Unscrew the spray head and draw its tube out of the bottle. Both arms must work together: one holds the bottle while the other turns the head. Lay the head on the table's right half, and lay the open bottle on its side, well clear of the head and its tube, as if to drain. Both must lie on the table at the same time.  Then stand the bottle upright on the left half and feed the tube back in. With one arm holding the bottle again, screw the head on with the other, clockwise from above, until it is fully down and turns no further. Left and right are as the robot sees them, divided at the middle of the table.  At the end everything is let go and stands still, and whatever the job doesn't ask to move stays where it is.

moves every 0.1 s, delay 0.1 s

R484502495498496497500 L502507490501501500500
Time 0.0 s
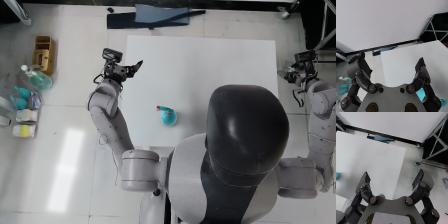C575 R634778372480561577597500525121e651786261 L465770381528527592596499471121e475797261

R468504491495492495500 L505514480502503499500
R452504486493489493491e524479507 L506523469502504498500
R443504484493487491491e529471514 L506527464502504498500
R442507482492485488489 L506530461502504498500
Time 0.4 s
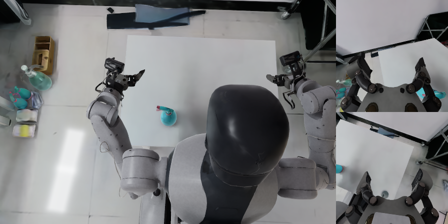C575 R616780367475569568592495539113e655781266 L468777370535522591594499465121e478796250

R441506482492485489494 L507528461502504498500e506486447
R440503484493485490492e513469545 L506529462502504498500e501483449
R440503484493485491494e517453551 L508532461501506500500
R446504485493486489491 L507531462501504498500
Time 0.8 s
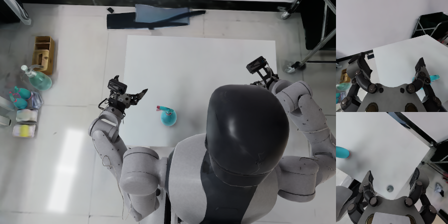C575 R590784358472581552581491558103e659769283 L472788355542517589590500457121e482790231

R445504486493486489494 L506529463502503498500e495475457
R442503486493485490491e481448564 L506530462501504498500e480469455
R442502486494485489494e469449562 L509533459500506499500
R442502487494486489491 L509532460501506499500
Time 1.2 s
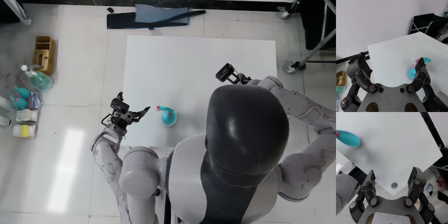C575 R567787351476590536566488574093e653752305 L475798339548511587587500452121e480781216

R440503485493485490494 L508531461501505498500e485475476
R440505485493486491490 L509531463501505498500e479476479
R442506485493486491493e438470534 L511531465501506498500
R444508485493487491489e436475526 L514530472501505498500
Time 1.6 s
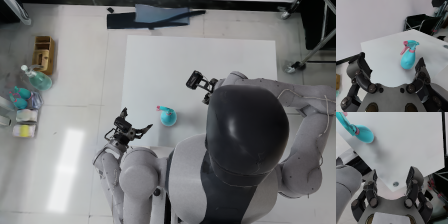C575 R543790344482596520548491587082e632740323 L478809325555506583584500445121e475772208

R446509487494487491492 L515529477501504499500e475488496
R447511485494488492488 L519528485501504498500e473493501
R448512484494489493492 L523530488500505498500
R450513484494488493488 L524528495502504498500
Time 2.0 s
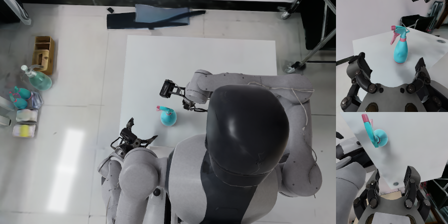C575 R522795338491599508531495595068e606734328 L486821318559503581581500441121e468771208

R451514485493489492491e435489493 L524527499502503498500
R462511488495492494491e448488491 L519521500
R473507493498494496495 L514514500501501499500e496507508
R487503497499497498500 L507506501e495503505
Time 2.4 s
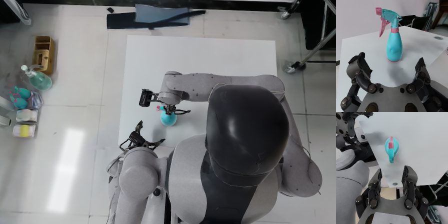C575 R507799333499600500519500598056e587731327 L493830318561500579579500439121e468774212

R495501498 L503502500
hold
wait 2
R501505500500501500500 L505502507
R503509500500502500500 L510504513
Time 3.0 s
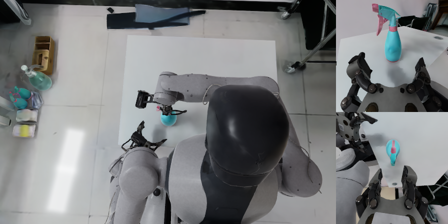C575 R506800333499600500518500598056e584731326 L495831318562500579579500438121e468776213

R504513500500503500493 L516504519500500499495
R504515501500503500493e501490500 L520505522500500499495
R503515501500502500492e498486500 L520504523500500500493
R504513505502500498495 L518503522500500500495
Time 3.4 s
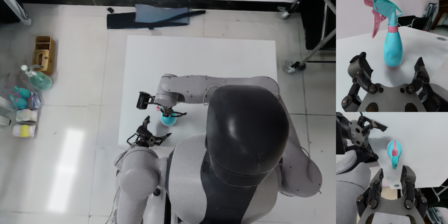C575 R507806333499600499522501597048e584731326 L502833327562501579579500438115e470780217

R502513501501500499494 L516501519501500500491
R500514500 L515501518501500500493
R500514501500500500494e496497499 L514501517500500499490
R500514501e496495498 L513500516500500499493
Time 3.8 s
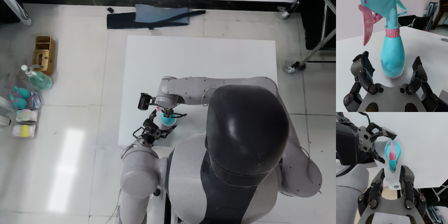C575 R507812332499600498522502598041e584730325 L507833334562500579579500438105e473784222

R501510503 L510499512500500500493
R501507501 L508499509
R500504500501500500462 L505499505500500500460
R499501500501500500462 L502499502500500499460
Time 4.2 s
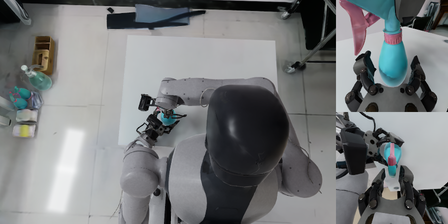C575 R508815333500600500522500597024e583730325 L510833338562500579579500438086e475786224

R499500500500500500476 L501500500500500500460
R500500500500500500485 L501500500500500500460
R500500500500500500485 L501500500500500500460
R499500500500500500485 L501499500500500500460
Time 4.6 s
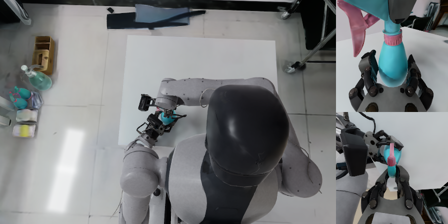C575 R508815333500600500522500598016e582730325 L510833338562500579579500438078e475787225

R500500500
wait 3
R499500500500492501490 L501500500500503500490
R499500500500485501490 L501500499500506500490
R500500500500479500490 L501500499500510500490
R500500500500475500490 L502500499500512500490
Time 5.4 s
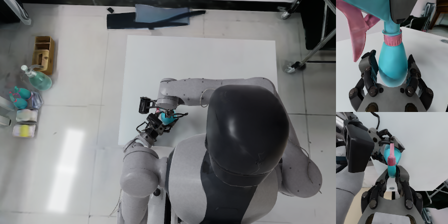C575 R507815333500600499502501600016e582729325 L511833337568500573573499432078e472787227

R500500500501474500490 L501500500501512500490
R500500500501474500490 L501500500501511500490
R500500500500474500490 L500500500500511501490e470499520
R500500500500474500490 L500500500500512501490e467497522
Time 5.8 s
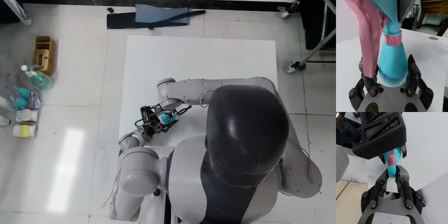C575 R507814333500600499463500593016e582728325 L512833337579500561561499421077e463788234

R500499500500474500490 L500501499500513501490
R500499500501474500490 L500500500500512500490
R500499500501474500490 L500500500501511500490
R500499499500474499490 L500501500501511501490e474494528
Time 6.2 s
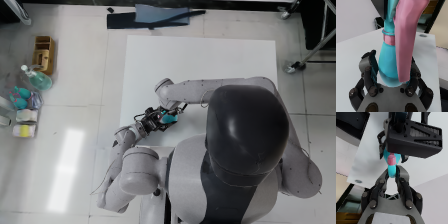C575 R507814333500600500429500571016e582727325 L513833336589500546546500411077e453787242

R500499500500481500490 L499501500500509501490e475492525
R499500499500487500490e503510501 L498501500500507501490
R500497499499493500490e503507501 L498501501500503500490
R499495499 L498501501
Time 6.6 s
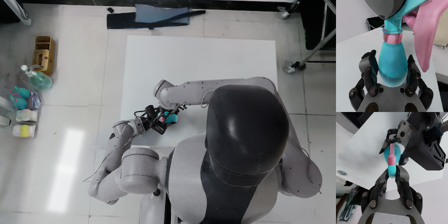C575 R507814333501600500416500554016e583729325 L513833335593499537537500407077e447785249

R499496499 L497501501e492495505
R500498499 L497501501e492495504
L497502501
L498501502
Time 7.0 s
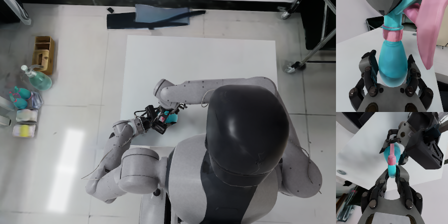C575 R507813333500600500416500554016e583728325 L513833335593500537537500407077e446785250

L498501502
L498501502
L498501502
L498501502
L498501502
R500493500500501500490 L498501502
R500486499501502501490 L498501502
R503470497503515505490 L498501502
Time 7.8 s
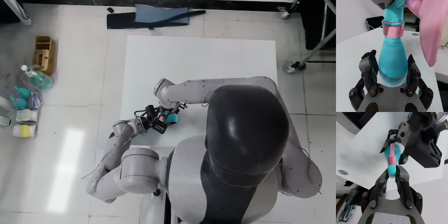C575 R507810332500600499416500555016e585725326 L513833336593499537537500407077e445785251

R507457498505527508490 Le490494505
R512450498506531510490 Le489493506
R515449496505533512490 L500501498
R519451493504533513490
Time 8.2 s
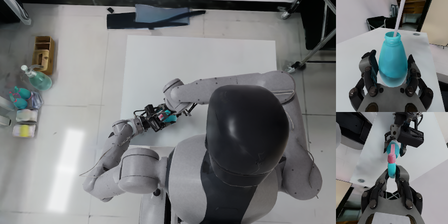C575 R511792328486599508451487586016e596715326 L512833336593500537537500407077e443783252

R522453491503532513490
R530470501505524510490e543477493 L501493500
R536486512507517508490e544483491 L501486501e485489500
R545505524509511505490 L501484503497498507490e480483493
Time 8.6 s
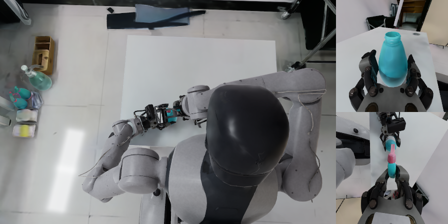C575 R521779327476595520489477597016e614707324 L513831336592500538538499408077e441781250

R550516532510505503490 L501489503493498514490
R554522533510504501490 L502492502491496518490
R553522533510505501490 L502498504489495522490
R553522532510505502490 L503498503489495523490e486484495
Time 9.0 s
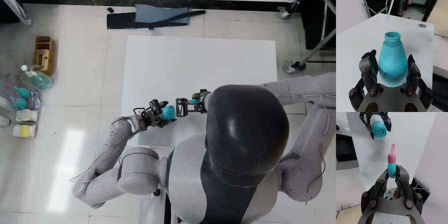C575 R541787340473590536496462592016e633709320 L512832338585533541544497410077e436776247

R553521532510505502490e550523480 L503498504489495523490e488489503
R553524531510506501490e545526479 L504500502487496524490
R551528529509506501490 L505501504487496525490
R549532527511506499490 L507502504486498526490
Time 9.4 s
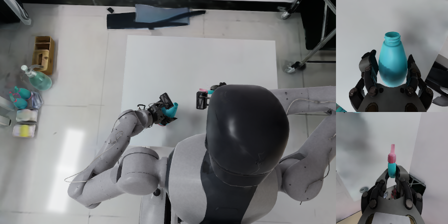C575 R561796353473582551502447585016e649717313 L510835339560571537553499415077e435775251

R547535526514507497490 L509503504485499527490
R543542521515507495490 L509504505485500526490
R541546520516508493490e500532504 L510506504484501525490
R538551518517508491490e490539512 L508510504485501523490
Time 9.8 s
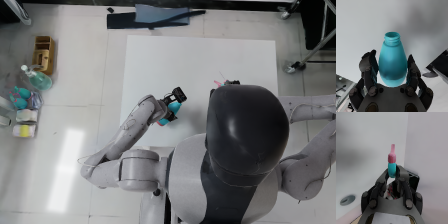C575 R578810365484567572506427568016e653726311 L510840339523596516555500417077e442780272

R533555515517508491490 L508509504487502521490e499463595
R527554511515507491490 L501511503489502519490e496450591
R522550510514506491490 L491514506491502520490e508453575
R515543508510503493490e486547498 L492514506495502513490
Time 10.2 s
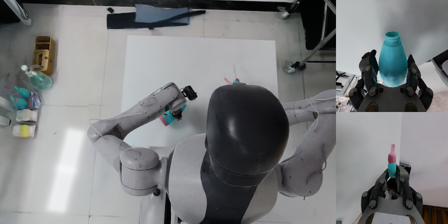C575 R591829371500548588505412548016e647742315 L512845340497600498554499416077e446774298

R509538505506501496490e495545489 L497512503498501505490
R509532502503503498490 L498511498
R505528500 L500508498e499488511
R499518501e500522490 L500505497e498484513
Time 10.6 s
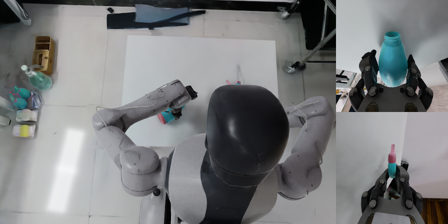C575 R593843372504543590502410543016e643756313 L513849341494600496554500416077e449769307

R499513502e505519487 L495501500
R504507501 L496501499
R503502501 L498501498e499494504
R501499502 L498501498e499495503
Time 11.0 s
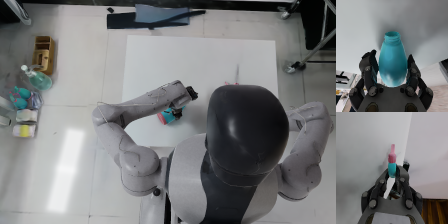C575 R593846372503543590502410543016e643761311 L513849341493600497553501415077e449766309

R501499502 L497500499
R501499502 L498500499
R501499502
hold
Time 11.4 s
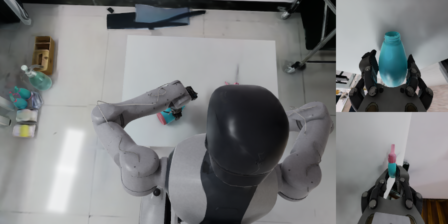C575 R593846372503543590502410543016e643761311 L512849341493600496554500416077e448765310

hold
hold
hold
R500500500500500500517 L500500500500500500529
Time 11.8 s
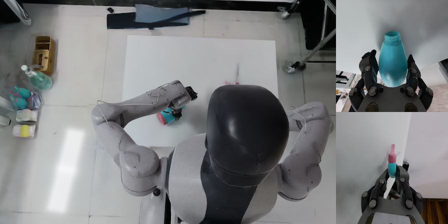C575 R593846373503543590501410543016e643761311 L512849341493600496554500416077e448765310

R500500500500500500517 L500500500500500500529
R500500500500500500514 L500500500500500500524
L500500500500500500506
hold
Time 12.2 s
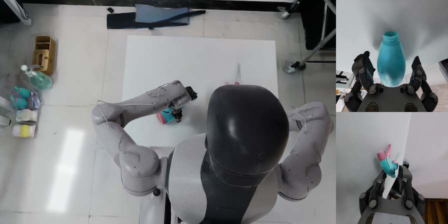C575 R593846373503543590501410543032e644761311 L512849341493600496554500416104e448765310

hold
hold
R500501500493500501500 L500496500
R500502499486500501500 L500491500
R501498502482500502510 L500486500500500500506
